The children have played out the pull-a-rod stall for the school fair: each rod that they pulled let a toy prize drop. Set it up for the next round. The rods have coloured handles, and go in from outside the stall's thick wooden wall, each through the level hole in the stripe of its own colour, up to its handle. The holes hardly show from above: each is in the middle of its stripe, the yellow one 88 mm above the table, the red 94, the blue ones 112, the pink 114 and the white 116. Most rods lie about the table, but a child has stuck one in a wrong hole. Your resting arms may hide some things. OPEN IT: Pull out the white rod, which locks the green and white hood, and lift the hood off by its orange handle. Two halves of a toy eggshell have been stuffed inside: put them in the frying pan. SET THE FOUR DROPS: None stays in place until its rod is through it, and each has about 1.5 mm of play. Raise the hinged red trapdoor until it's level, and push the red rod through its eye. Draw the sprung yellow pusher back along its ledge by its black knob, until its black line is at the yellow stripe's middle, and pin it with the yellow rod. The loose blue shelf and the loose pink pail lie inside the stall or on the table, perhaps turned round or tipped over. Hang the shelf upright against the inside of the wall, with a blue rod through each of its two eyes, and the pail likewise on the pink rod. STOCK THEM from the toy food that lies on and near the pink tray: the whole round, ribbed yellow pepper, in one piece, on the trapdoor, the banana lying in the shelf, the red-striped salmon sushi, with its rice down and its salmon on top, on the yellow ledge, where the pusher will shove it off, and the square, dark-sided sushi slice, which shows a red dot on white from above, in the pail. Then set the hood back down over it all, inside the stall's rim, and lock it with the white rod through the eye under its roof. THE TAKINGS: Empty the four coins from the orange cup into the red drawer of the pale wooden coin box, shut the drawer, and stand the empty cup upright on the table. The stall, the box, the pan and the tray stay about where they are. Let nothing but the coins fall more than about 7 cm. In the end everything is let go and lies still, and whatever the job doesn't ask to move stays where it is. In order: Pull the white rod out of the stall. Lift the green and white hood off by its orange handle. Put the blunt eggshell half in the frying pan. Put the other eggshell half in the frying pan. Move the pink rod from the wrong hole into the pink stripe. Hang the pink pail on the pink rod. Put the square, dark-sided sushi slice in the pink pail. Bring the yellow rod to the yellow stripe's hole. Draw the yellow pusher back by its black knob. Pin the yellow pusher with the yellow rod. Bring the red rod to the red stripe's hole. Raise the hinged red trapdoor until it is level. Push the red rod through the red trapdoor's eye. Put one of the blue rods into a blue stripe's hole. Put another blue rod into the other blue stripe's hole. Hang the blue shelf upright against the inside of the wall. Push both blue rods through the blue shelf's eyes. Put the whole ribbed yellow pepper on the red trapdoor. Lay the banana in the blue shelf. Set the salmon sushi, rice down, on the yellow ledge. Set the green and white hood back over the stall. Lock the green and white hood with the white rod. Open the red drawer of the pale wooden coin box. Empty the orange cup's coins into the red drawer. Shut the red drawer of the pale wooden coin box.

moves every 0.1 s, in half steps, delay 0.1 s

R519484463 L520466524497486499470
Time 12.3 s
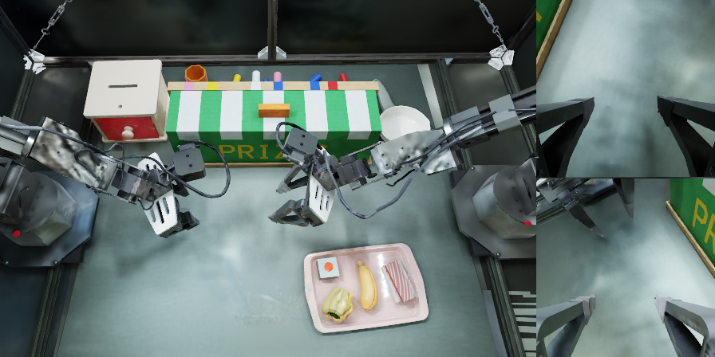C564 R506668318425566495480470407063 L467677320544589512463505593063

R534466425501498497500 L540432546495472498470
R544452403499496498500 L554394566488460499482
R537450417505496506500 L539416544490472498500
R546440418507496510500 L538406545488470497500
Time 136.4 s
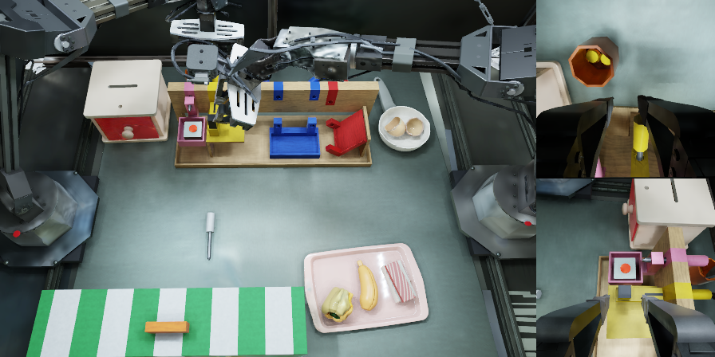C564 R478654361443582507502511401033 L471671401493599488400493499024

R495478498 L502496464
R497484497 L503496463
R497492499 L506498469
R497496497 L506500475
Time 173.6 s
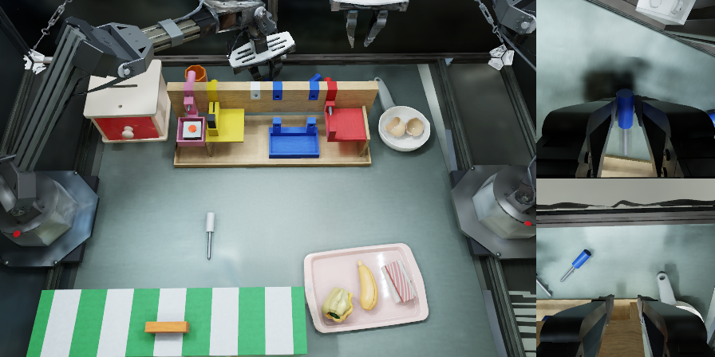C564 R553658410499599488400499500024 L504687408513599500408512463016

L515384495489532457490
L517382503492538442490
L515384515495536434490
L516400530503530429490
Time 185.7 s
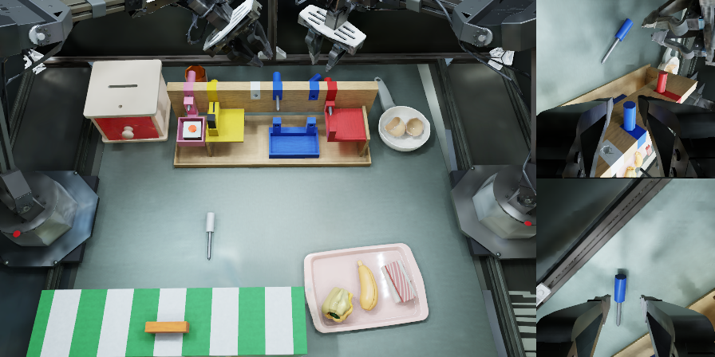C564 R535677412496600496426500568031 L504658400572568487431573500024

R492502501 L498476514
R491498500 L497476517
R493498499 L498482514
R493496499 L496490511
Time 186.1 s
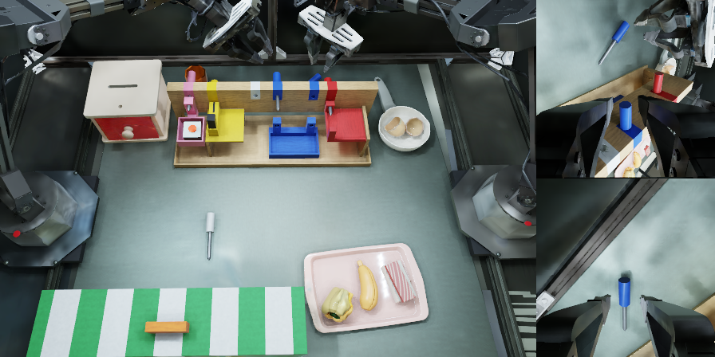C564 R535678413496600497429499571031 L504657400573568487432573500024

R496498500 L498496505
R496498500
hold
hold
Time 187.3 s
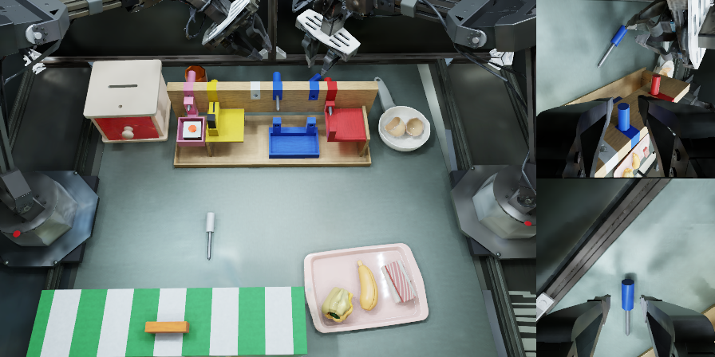C564 R533682413495600499429498570031 L503655402573567489432574500024

R504544494
R497534499500498500500
R499522498
R503512497
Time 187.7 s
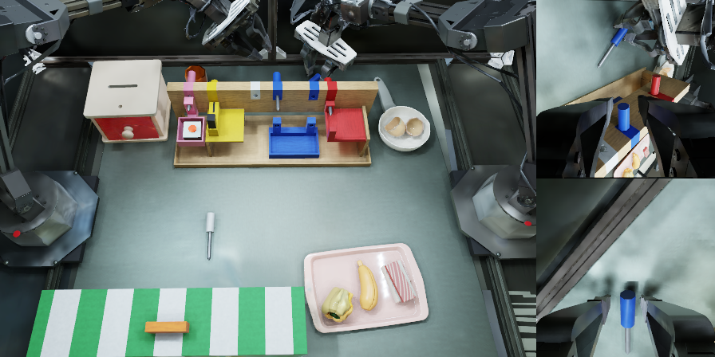C564 R533689413495600499429498570031 L503655402573567489432574500024

R506508493
R506508493
R507510492
R506508493
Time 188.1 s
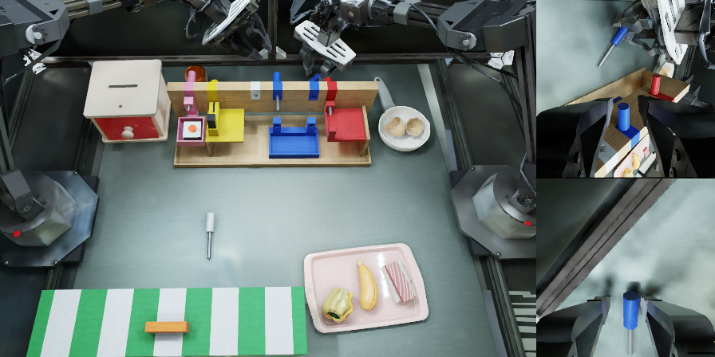C564 R533689414495600499429497570031 L503655402573567489432574500024

R506506493
R504504494
R504504494
R503504497
R503504497
R503504497
R504504494
R504504494
R505504496
R503504497
R503504497
R499498503500500500500
R494490507
R495492509501500502469
R494492507501500502469
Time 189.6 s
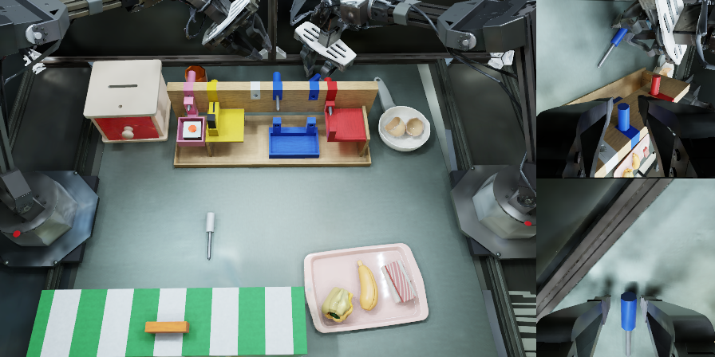C564 R533689413496600499429498570031 L503655402573567489432574500024

R494492507503500503482
R494492507502500504485
R494492507501500502485
R496492506501500502485
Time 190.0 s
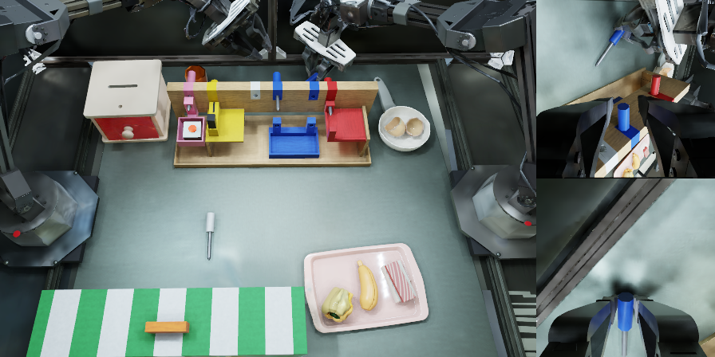C564 R533689413495600499429498570016 L503655402573567489432574500024

R496464506503502503490
R496440506
R492408512502474510490
R487382519503448516490
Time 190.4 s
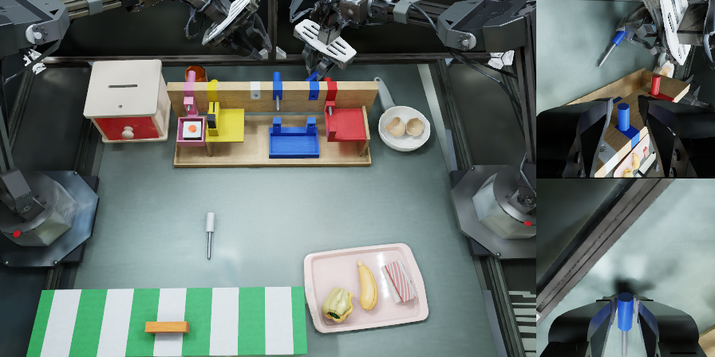C564 R532686413496600497427498568016 L503655402573567489432574500024

R481392522501432522490
R482412519499426522490
R482426514503430521490
R484440509503436521490
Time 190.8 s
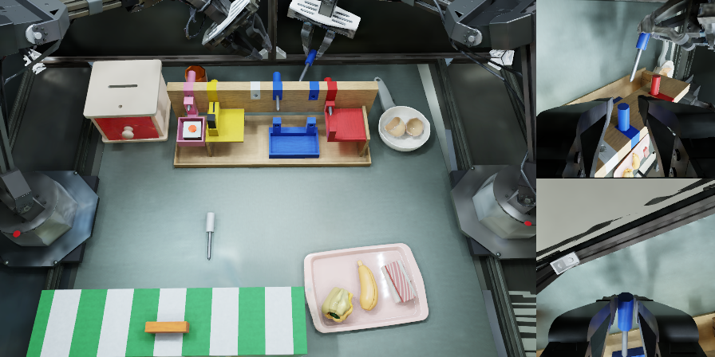C564 R529670415486599493405489530016 L503655402573567489432574500024

R484452488503448516490
R484460470501460513490
R491480465501480506490
R495488459499492503490
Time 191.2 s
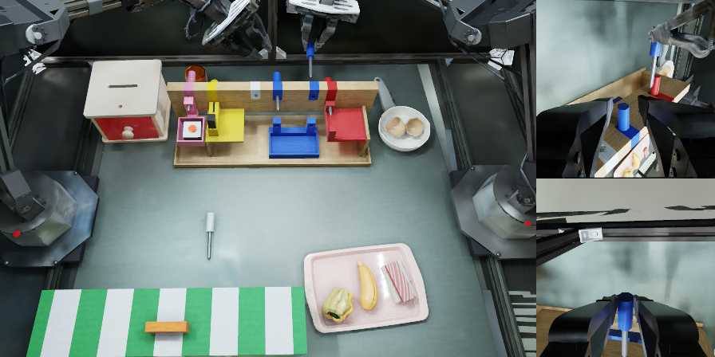C564 R527665413482598488402482500016 L503655402573567489432574500024

R497490469
R498484486
R499482494
R499480498
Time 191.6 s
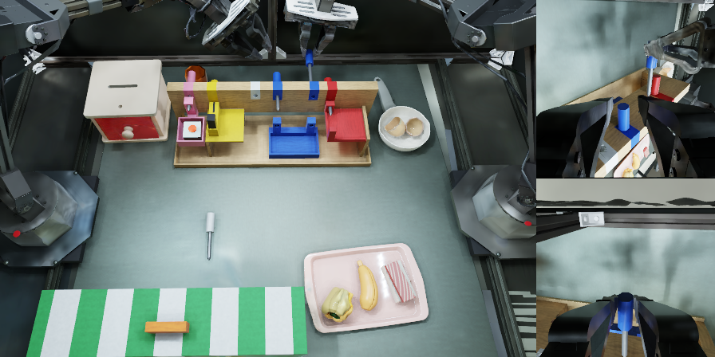C564 R526666409483598487402482497016 L503655402573567489432574500024

R501482497
R500478496
R499484498
R500492500
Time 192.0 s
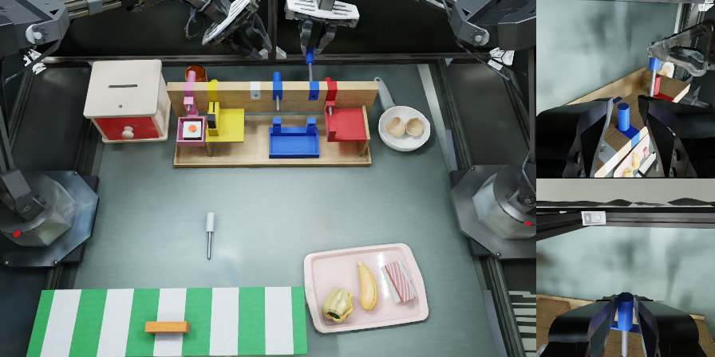C564 R526665409482598487402481497016 L503655402573567489432574500024

hold
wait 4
R500500496
R501500488
R501498487
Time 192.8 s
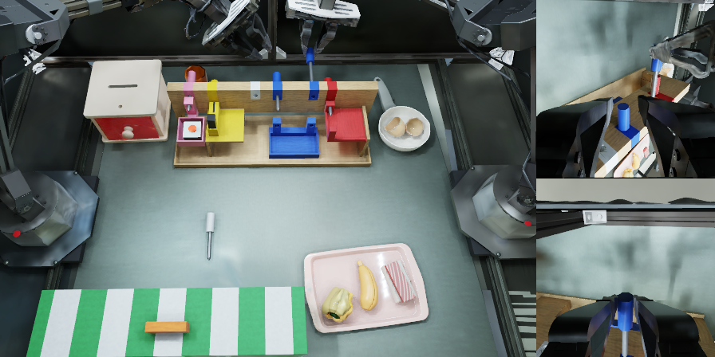C564 R526664409481597487402481497016 L503655402573567489432574500024

R500502485
R497500484
R495502485
R495500485
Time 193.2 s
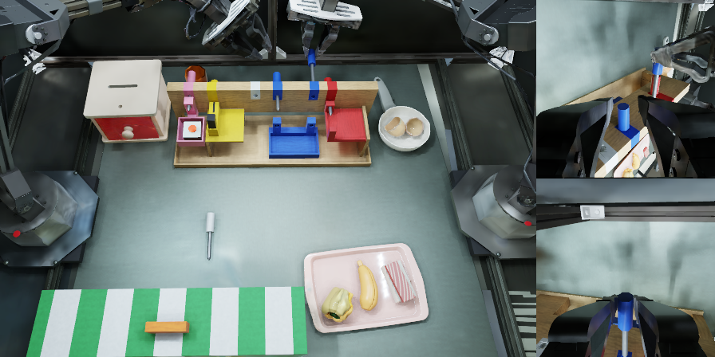C564 R527663407481597488402481498016 L503655402573567489432574500024

R495504485
R495502485
R497502484
R495502480
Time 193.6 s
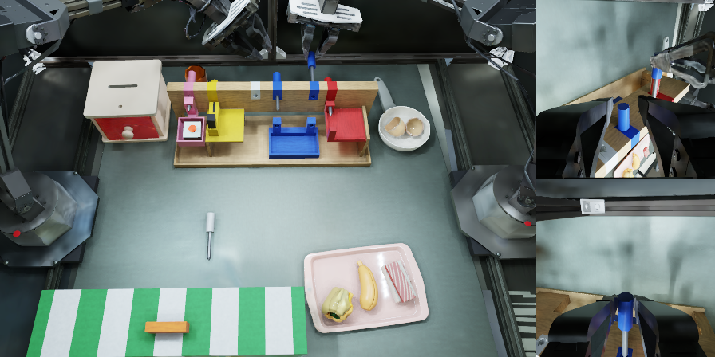C564 R527663405481597488402481498016 L503655402573567489432574500024

R495502480
R496502482
R496502486
R495500489
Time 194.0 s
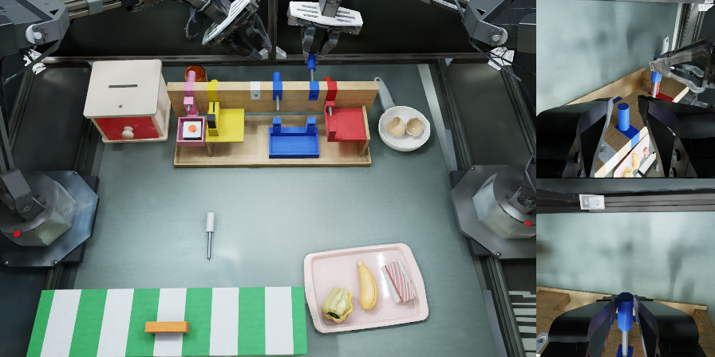C564 R527664404481597488402480498016 L503655402573567489432574500024

R495502489
R495500489
R495500489
R496500491
R500502496
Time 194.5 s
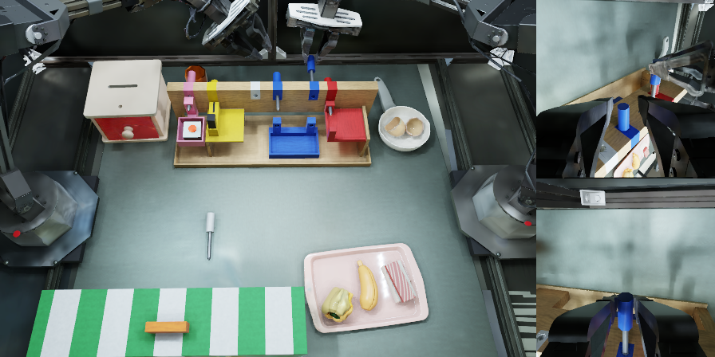C564 R526664402481597488402481498016 L503655402573567489432574500024

hold
hold
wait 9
R499500494
R501500488
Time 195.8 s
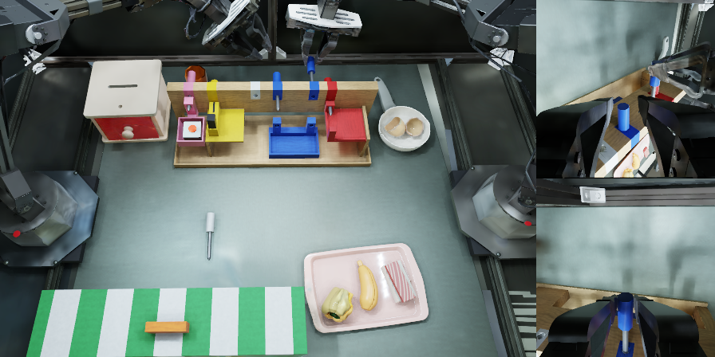C564 R526664402481597487402481497016 L503655402573567489432574500024

R501500482
R498498477
R499500483
R500500489
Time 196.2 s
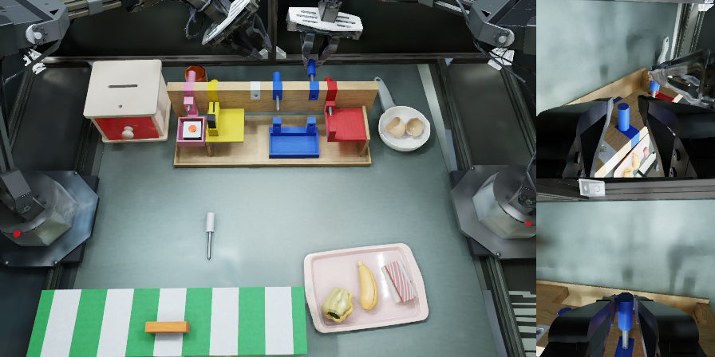C564 R526664399481597488402481497016 L503655402573567489432574500024

R498498496
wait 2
R499500498500498500514
R499500498500498500508
R499500498500498500505
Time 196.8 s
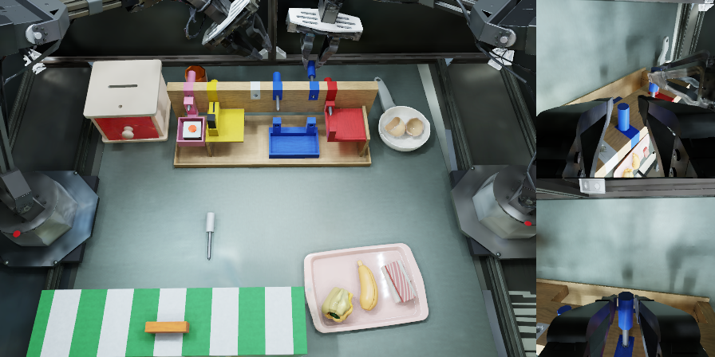C564 R526663399481597488402481497021 L503655402573567489432574500024

hold
hold
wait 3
R504510533502502499500
R508516567
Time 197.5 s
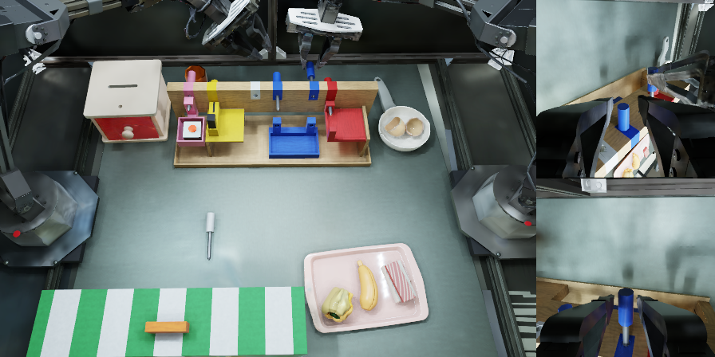C564 R526663399481597488402481497024 L503655402573567489432574500024

R516524579
R526532574
R531526534
R529518500
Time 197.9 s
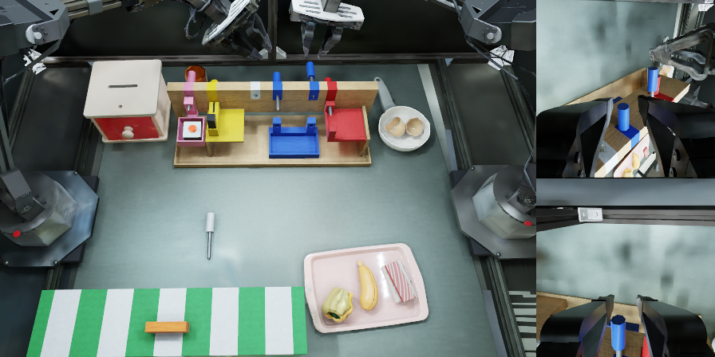C564 R529665409481597489402480497024 L503655402573567489432574500024

R514512476
R499498468
R493496466
R494496468
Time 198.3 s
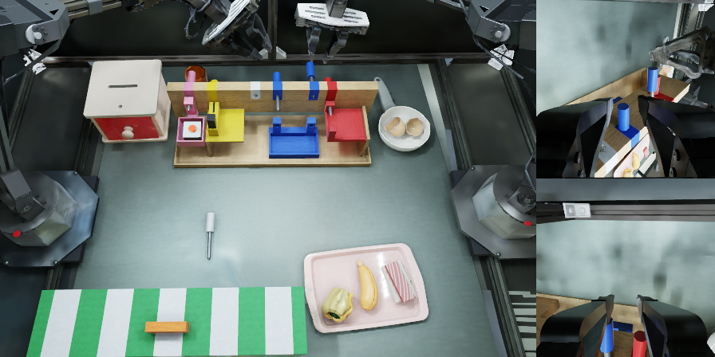C564 R531666406481598488402481497024 L503655402573567489432574500024

R499494474
R498496472
R496500477
R494502483
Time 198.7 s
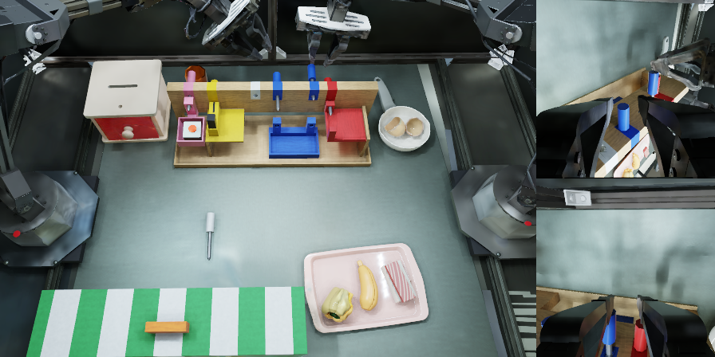C564 R531665402481598489402481497024 L503655402573567489432574500024

R498504490
R500502496
R498502496
hold
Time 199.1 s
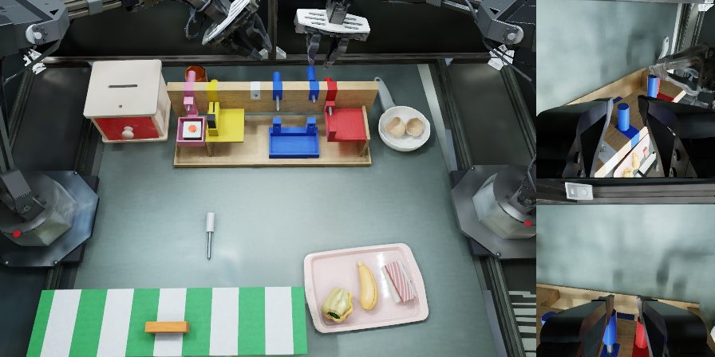C564 R531665401481598489402481497024 L503655402573567489432574500024

R498502496
R498502496
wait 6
R499498492
R500498480
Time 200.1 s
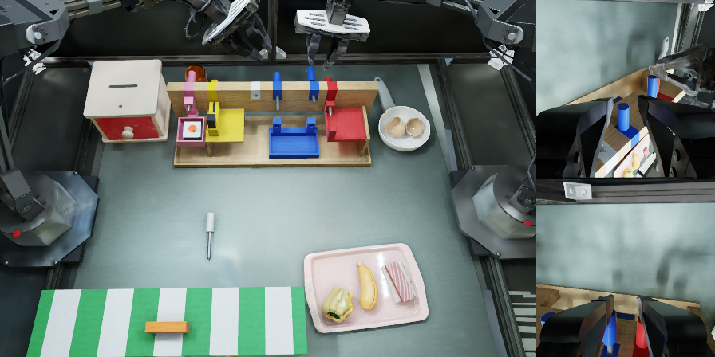C564 R531666400481598488402481497024 L503655402573567489432574500024

R497494475
R502494479
R505496491
hold
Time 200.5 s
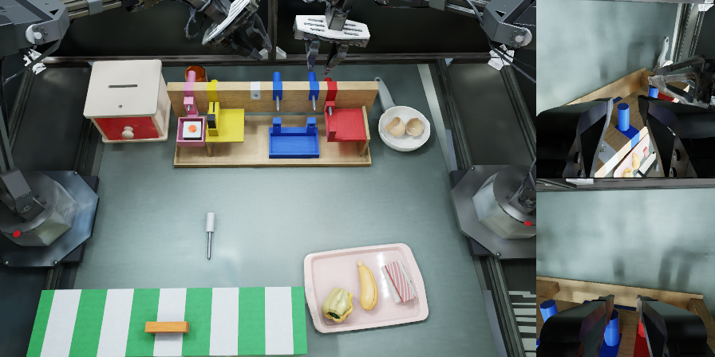C564 R530665396481598488402481497024 L503655402573567489432574500024

hold
hold
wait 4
R504482523
R508462547
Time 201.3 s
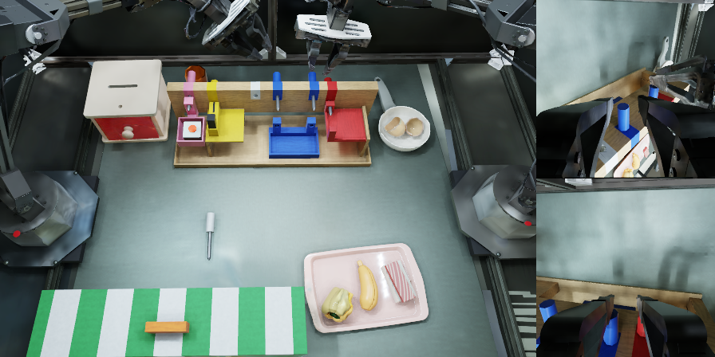C564 R531665396481598489402481497024 L503655402573567489432574500024

R505444546
R504442542
R502468530 L510484454495516513523
R502490523 L519468410490530526523
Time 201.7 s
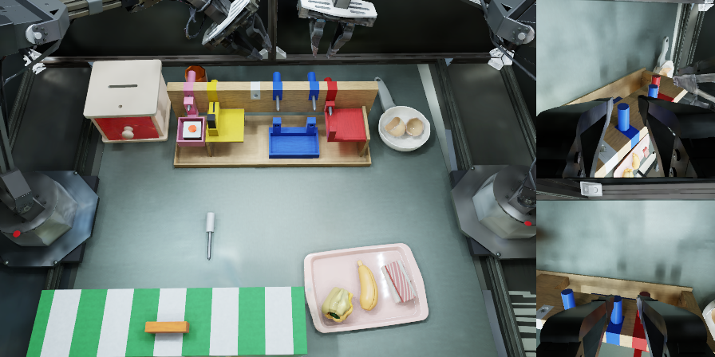C564 R531654399481597487402480496024 L503655401572568488431573500029

R501506522 L503454376494532555513
R501510522 L481450364500528579500
R502510523 L454460398520508589500
R502512523 L439474433537492593500
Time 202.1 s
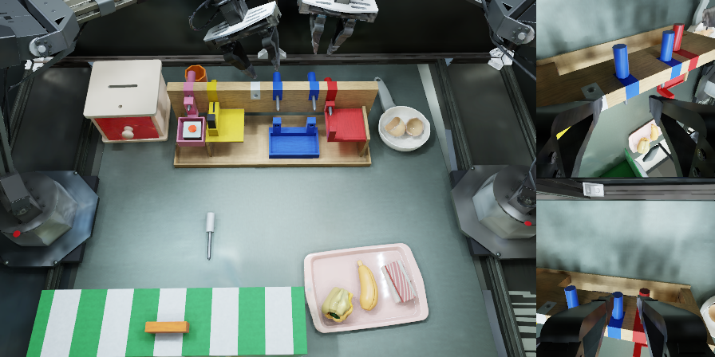C564 R531653399481597487402481496024 L503649381541588475411544507046

R499508518 L439502471556480587500
R502504514 L444522492571476580500
R501504506 L461510515570478554500
L477492528564482535500
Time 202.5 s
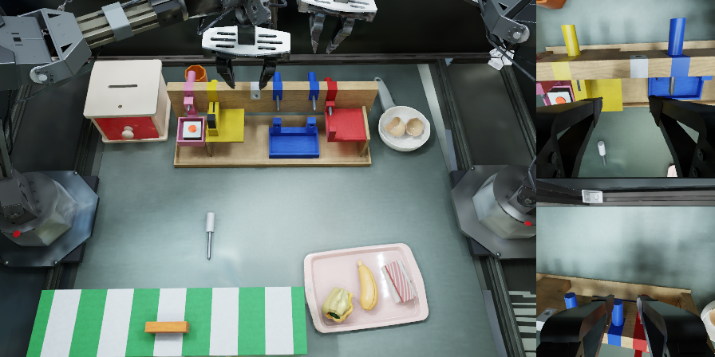C564 R531654402481597488402481497024 L493649374494600507400494501046

L484492527541488519500
L486500522520494511500
L489508514507498506500
L491510509502498505500
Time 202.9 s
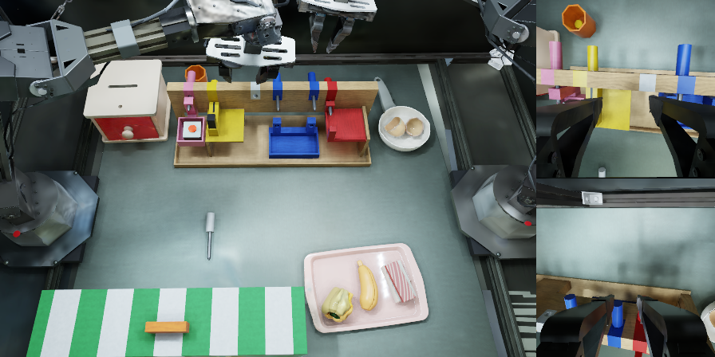C564 R531654402481598488402481497024 L492647376484595527401485494046

L492508506
L493506508
L494508507
L495508504
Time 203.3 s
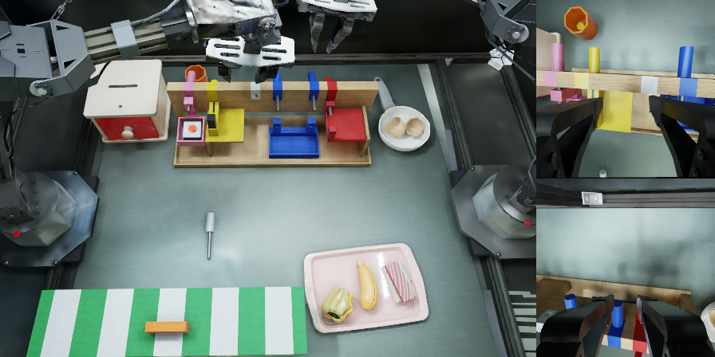C564 R531654402481598488402481497024 L492647377483594528401484494046

L496506502
L496504502
hold
hold
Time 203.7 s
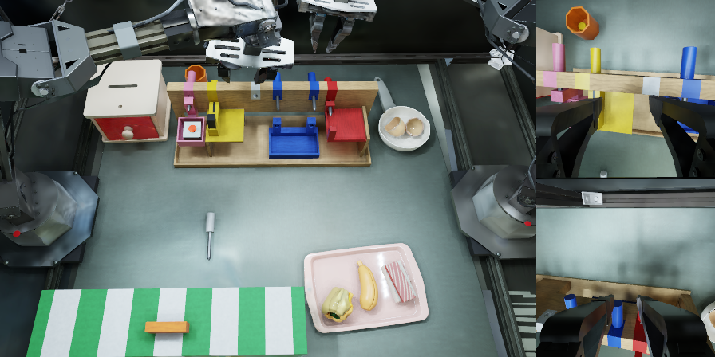C564 R531654402481598488402481497024 L491648377482594528402483493046

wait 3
L504504505533494509500
L508508507563488518500
L536506493589498513500
L561498475601512505500
L581498461598530493500
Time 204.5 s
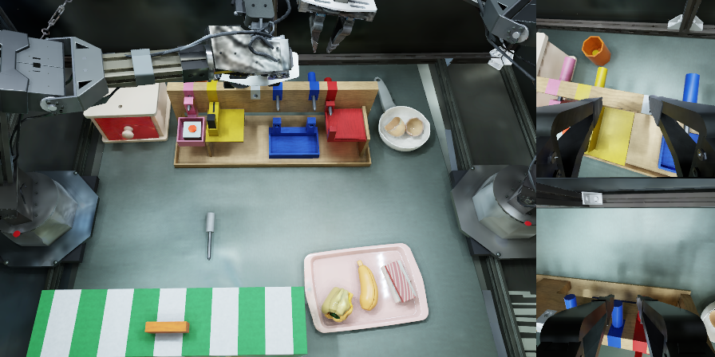C564 R531654402481598488402481497024 L493649379472575560404482478046

L590500451588540487500
L574536456562536487500
L553568463538528492500
L529588482521518497500
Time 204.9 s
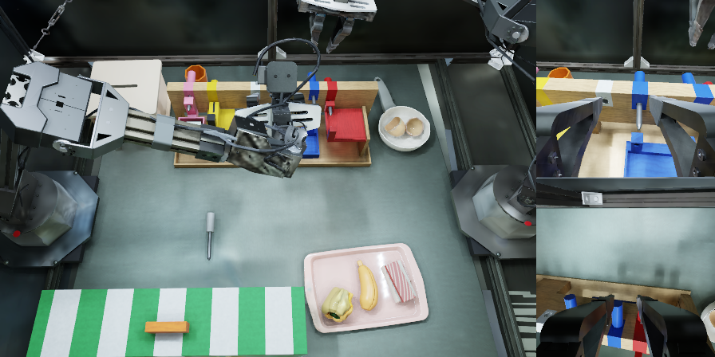C564 R531654402481598488402481497024 L506654372491540591400498491046

L514592492511512500500
L503584507504506500500
L498572521503500501500
L500556515501502502500
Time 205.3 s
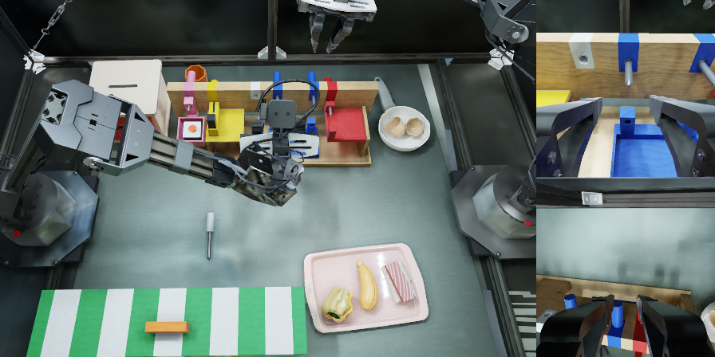C564 R531654402481598488402481497024 L509669371497534594400500497046

L501546508
L504526500
L505510496
L506498495
